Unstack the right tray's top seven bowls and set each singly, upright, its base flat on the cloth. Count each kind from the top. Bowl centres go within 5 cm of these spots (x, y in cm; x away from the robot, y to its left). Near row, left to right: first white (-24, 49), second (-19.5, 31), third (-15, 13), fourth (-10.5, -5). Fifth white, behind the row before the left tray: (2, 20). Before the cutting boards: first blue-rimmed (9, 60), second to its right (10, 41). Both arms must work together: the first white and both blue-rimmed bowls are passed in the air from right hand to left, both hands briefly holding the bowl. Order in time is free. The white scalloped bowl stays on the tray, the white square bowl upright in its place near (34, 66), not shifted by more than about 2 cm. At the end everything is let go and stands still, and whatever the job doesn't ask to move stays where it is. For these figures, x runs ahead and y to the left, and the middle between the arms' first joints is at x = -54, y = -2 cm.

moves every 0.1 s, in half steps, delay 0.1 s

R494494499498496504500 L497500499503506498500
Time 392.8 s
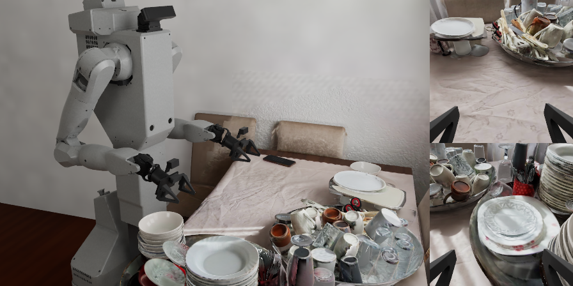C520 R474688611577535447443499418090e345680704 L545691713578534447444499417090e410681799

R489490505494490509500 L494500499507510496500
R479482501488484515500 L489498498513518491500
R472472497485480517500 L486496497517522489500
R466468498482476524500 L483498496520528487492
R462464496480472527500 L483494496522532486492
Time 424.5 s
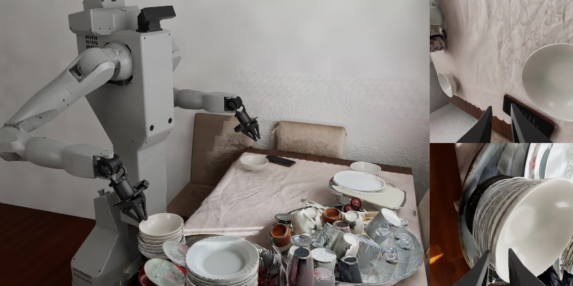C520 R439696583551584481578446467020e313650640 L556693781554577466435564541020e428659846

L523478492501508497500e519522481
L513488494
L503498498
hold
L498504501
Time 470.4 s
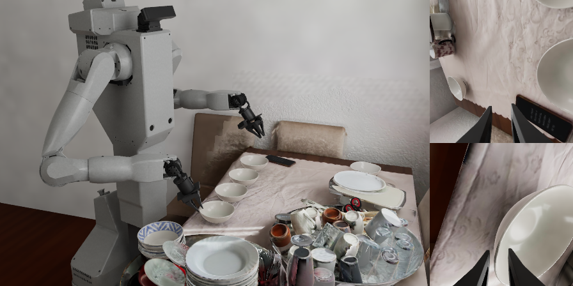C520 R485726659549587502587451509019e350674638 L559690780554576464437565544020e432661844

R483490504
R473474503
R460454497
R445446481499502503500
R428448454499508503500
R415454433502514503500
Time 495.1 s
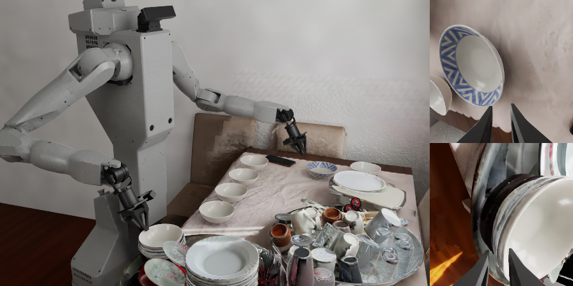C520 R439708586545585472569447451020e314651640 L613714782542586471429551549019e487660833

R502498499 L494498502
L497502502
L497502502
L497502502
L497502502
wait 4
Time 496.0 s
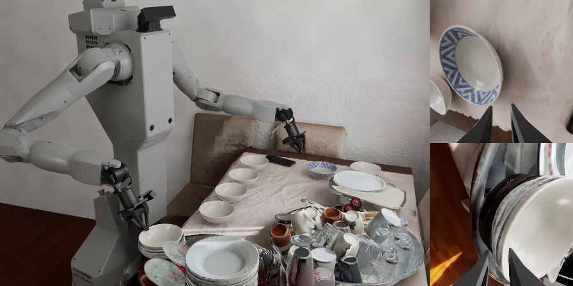C520 R439708586545585472569447451020e314651640 L612713782542586471429551549019e487660834

hold
R502496499501500502494
R503492498501500502494
R503494498500500500483
R500498500500500500487
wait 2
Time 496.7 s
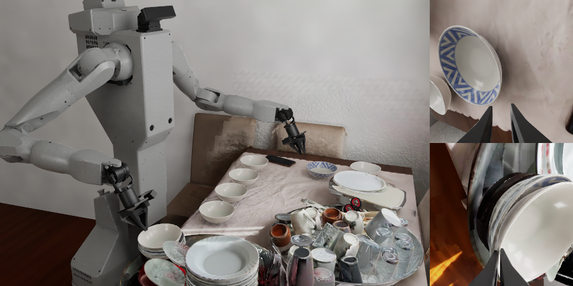C520 R440707585545585471569447451003e314651640 L612713782542586471429551549019e487660834

hold
hold
R500484500
R503468501
R506448501
R511430498
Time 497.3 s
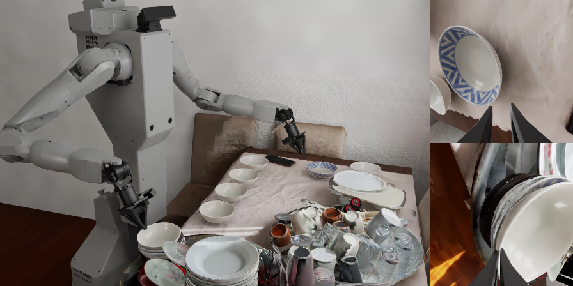C520 R438704587542587473570450449003e314650639 L612713782542586471429551549019e487660834

R514430496
R514434496497498495498
R511452498
R510464496
R509478499
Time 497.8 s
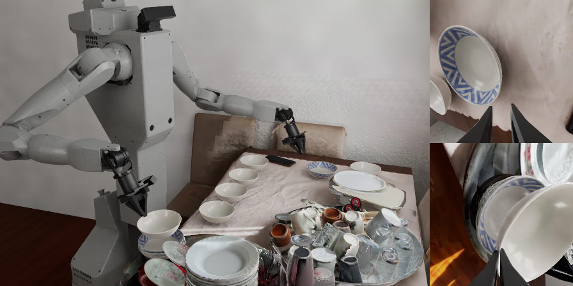C520 R440693587543586473570450449003e314648636 L612713782542586471429551549019e487660834

R508484497
R507486496
R507486496
R507486496
R507486496
R507488496
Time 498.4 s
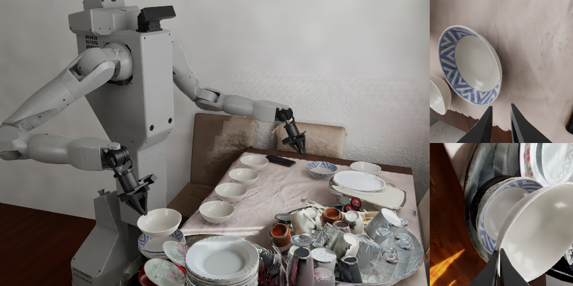C520 R440692587543586474570450449003e314648636 L612713782542586471429551549019e487660834

R507490496
R504494500
R503496498
R503496498
R503496498
R503496498
R503496498
R503496498
R502496499
hold
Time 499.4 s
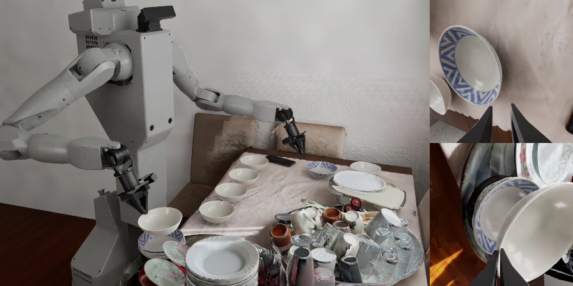C520 R441691586544586473569448450003e315648635 L612713782542586471429551549019e487660834

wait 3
R514500515498496501498
R528500529498492501498
R549498547498488501498
R562498560498486501498
R572494561497484499498
R555490538497488499498
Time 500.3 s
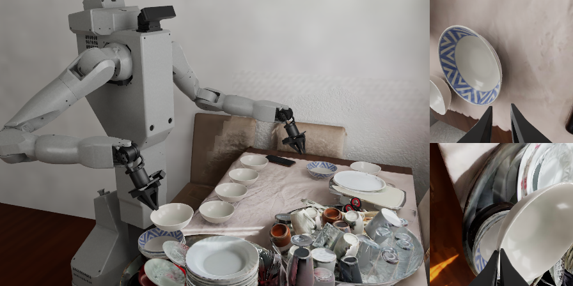C520 R452693600545586478575450457003e320650630 L612713782542586471429551549019e487660834

R554490537497490499498
R541496531496492500498
R552498545497488499498
R546500542500490500498
R559496543499490498498
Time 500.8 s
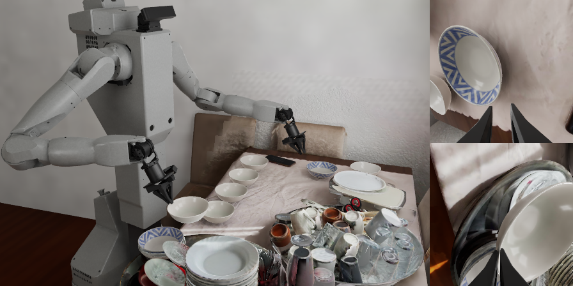C520 R463693611547587482580450466003e330654626 L612713782542586471429551549019e487660834

R551498536497492499498
R561502547499490498498
R547508544500490500498
R560506549499488498498e563532498
R550504537497490499498
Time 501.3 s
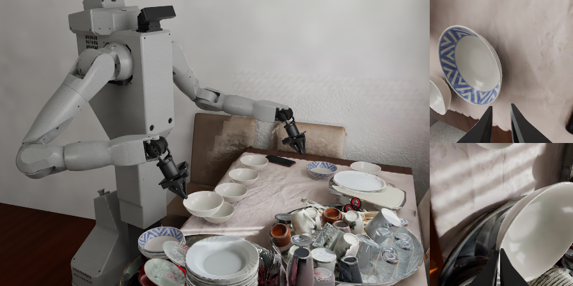C520 R475694622548586484582449474003e342662625 L612713782542586471429551549019e487660834

R566504551498488501498
R549504540500490500498
R573504558501486497498
R587510580499482498498
R604512595498478501498
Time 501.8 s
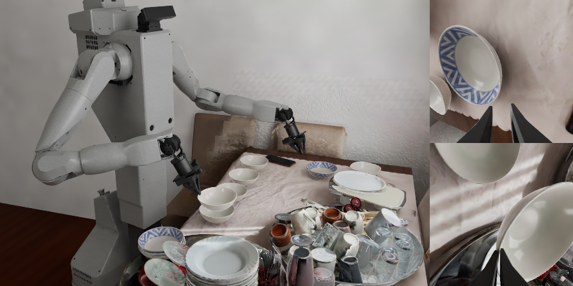C520 R489697634548587488586451485003e357669626 L612713782542586471429551549019e487660834

R608508602500476500498
R609504599499478498498
R609504589499480498498
R607508597500478500498
R605510601500476500498
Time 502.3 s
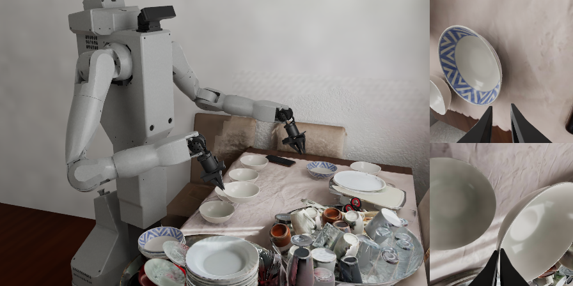C520 R513702659548588498588452503003e384677634 L612713782542586471429551549019e487660834

R603510602500478500498
R603510602500478500498
R605512604498476501498
R595534593500478500498
R584554584500482500498
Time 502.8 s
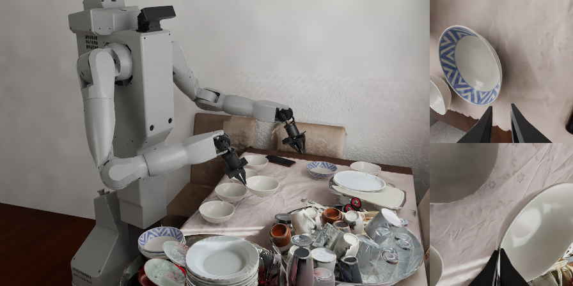C520 R537708682547588507586453520003e407680645 L612713782542586471429551549019e487660834

R554574558498488501498
R529582538499492503498
R511570524
R503556512
R500536512
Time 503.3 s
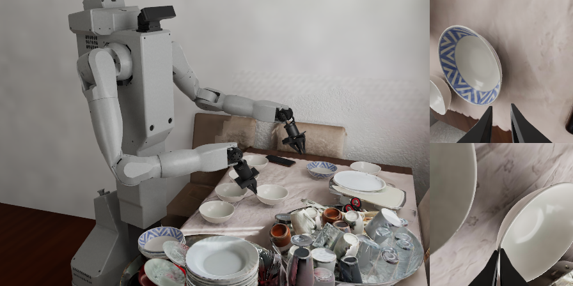C520 R544725688546588509585454525003e416680652 L612713782542586471429551549019e487660834

R501524516
R498516515
R496512512
R496508512
R494508513
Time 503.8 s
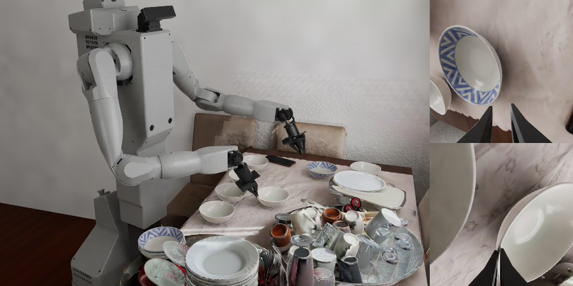C520 R546726688547588509584452525003e416680653 L612713782542586471429551549019e487660834

R495508508
R495506508
R495506508
R495506508
R495506508
R495506508
R496506505
R498504504
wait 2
R498504501498500501518
R498502501498500501518
R498502501500500500514
hold
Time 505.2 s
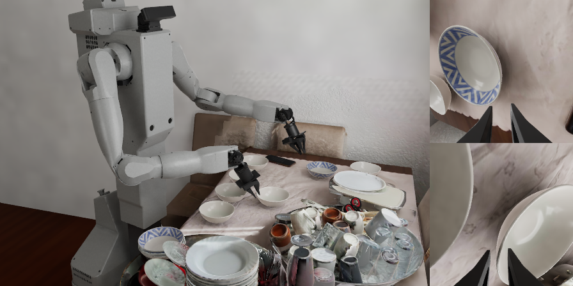C520 R546726690547588509584452525020e416680653 L612713782542586471429551549019e487660834

R498502497
R498502497
R498502497
R488484496
R480466494
R461446487
R449436476500504500500
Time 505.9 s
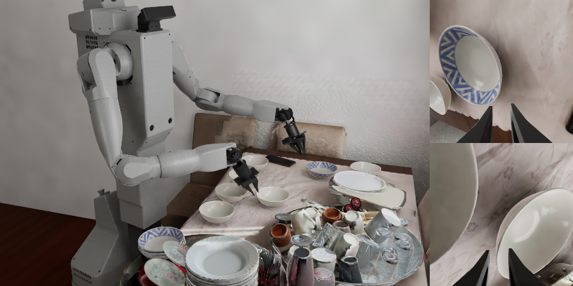C520 R542720690547588510584452527020e412681651 L612713782542586471429551549019e487660834

R427444445500512500500
R408458423500516500500
R392480410500518500500
R386492404500518500500
R385494405500520500500
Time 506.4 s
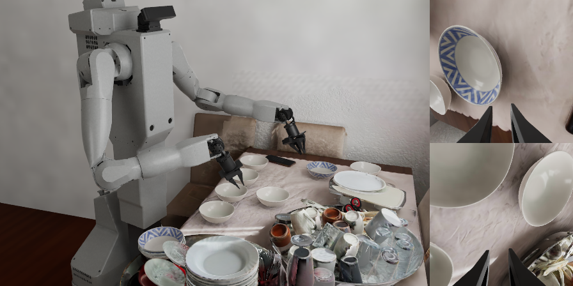C520 R522709673550587504585450516020e393680640 L612713782542586471429551549019e487660834

R386490407501520502500
R388488410503518501500
R390488409502518499500
R387490409500520500500
R385492412501518502500
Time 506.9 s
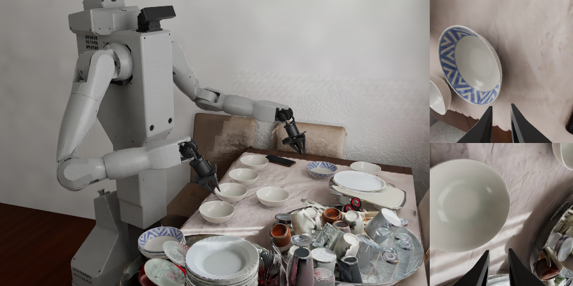C520 R497704650552585497585448500020e364672630 L612713782542586471429551549019e487660834

R386490414501518502500
R390490416501518502500
R423498447499510503500
R428500454499510503500
R451496467503508501500
